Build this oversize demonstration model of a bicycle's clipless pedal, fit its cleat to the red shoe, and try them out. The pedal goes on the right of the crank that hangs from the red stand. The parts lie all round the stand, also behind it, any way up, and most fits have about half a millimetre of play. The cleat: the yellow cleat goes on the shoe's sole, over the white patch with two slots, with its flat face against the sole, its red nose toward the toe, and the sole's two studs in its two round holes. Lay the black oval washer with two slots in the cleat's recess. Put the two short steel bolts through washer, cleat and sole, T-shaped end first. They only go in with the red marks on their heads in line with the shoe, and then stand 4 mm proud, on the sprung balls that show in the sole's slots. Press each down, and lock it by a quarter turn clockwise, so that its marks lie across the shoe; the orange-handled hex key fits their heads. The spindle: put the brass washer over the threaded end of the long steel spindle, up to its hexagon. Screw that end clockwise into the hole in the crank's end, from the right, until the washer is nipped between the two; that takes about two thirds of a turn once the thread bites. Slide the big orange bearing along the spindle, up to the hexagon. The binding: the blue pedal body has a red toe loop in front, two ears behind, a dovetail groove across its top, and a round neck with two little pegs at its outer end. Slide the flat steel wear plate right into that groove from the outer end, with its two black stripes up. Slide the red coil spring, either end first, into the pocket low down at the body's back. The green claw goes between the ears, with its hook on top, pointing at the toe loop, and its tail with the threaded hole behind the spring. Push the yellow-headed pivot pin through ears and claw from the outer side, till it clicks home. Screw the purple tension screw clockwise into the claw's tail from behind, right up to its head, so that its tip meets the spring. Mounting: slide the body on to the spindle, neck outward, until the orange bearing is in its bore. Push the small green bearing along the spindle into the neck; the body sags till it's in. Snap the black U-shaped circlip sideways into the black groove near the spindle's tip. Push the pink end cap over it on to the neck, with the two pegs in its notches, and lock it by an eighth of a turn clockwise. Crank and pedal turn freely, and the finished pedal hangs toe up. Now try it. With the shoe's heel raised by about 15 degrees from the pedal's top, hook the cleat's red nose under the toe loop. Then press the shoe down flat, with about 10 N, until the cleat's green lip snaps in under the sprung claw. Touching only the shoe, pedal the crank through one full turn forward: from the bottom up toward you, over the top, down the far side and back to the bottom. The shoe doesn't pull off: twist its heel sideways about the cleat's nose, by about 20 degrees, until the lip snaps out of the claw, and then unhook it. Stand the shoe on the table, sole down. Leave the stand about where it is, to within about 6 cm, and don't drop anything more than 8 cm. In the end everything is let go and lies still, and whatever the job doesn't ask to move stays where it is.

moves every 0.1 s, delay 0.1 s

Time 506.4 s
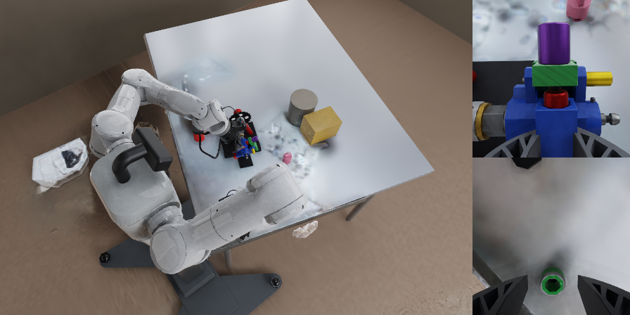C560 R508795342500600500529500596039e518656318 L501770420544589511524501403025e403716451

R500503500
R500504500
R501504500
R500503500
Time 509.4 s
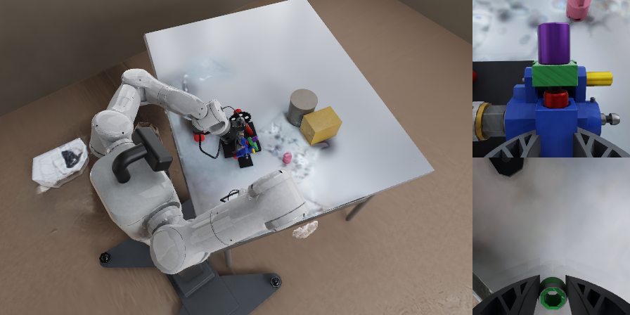C560 R509793346497599510528491595021e519655313 L501770420544589511524501403025e403716451

R499496509507501503490
R500496509507501502490
R500496512509500502490
R499495514510500503490
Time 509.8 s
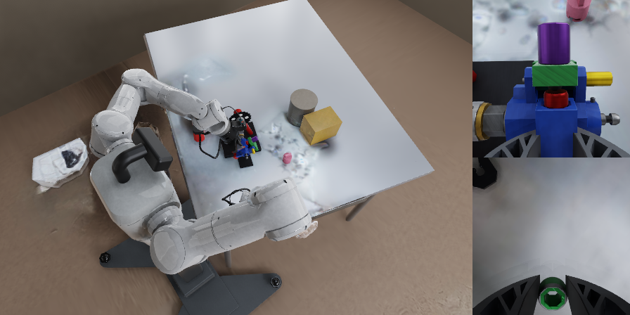C560 R509792351494597522529481594021e520655308 L501770420544589511524501403025e403716451

R499496511508501503490
R500496511508501502490
R501496513509501502490
R500496513510501503490
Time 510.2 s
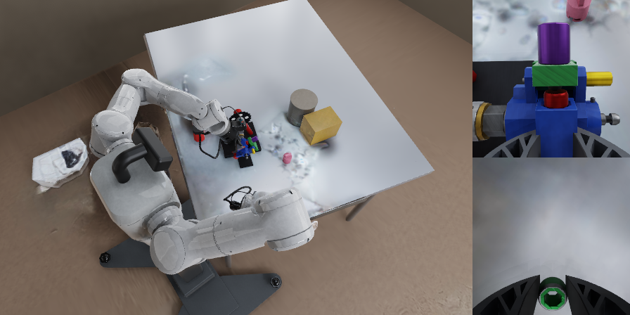C560 R508790357491593534531470590021e521657303 L501770420544589511524501403025e403716451

R500497510508500503490
R500497510508500503490
R500496513509501503490
R500497513510501503490
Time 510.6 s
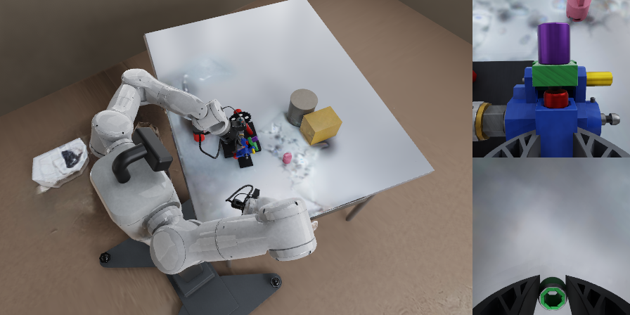C560 R508788362488588545531461586021e523659300 L501770420544589511524501403025e403716451

R500497511508500502490
R500497510507501503490
R499496513509501503490
R500496514510500503490
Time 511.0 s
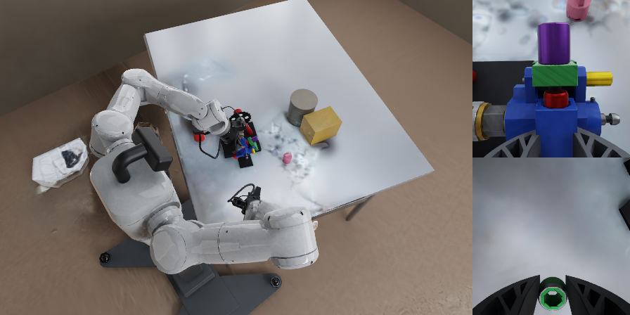C560 R508787367485581557534450580021e525663296 L501770420544589511524501403025e403716451

R499497511508500503490
R501497511508501502490
R499496513510501503490
R499496514510500503490
